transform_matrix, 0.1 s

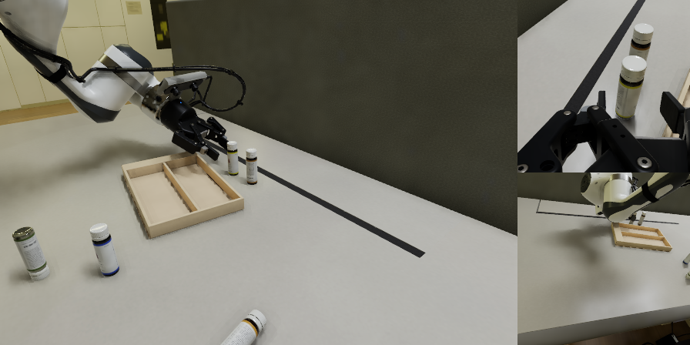R 754 67 54, 31 -83 -47, -94 -35 0, 56. Camera 385 -513 334, 57 69 -44, 77 -64 -1
matrix: 0.161 -0.936 0.312 0.754 -0.437 -0.351 -0.828 0.067 0.885 -0.003 -0.466 0.054; gripper: 0.056

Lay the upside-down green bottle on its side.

matrix: 0.106 -0.976 0.193 0.715 -0.456 -0.220 -0.863 0.077 0.884 0.004 -0.468 0.073
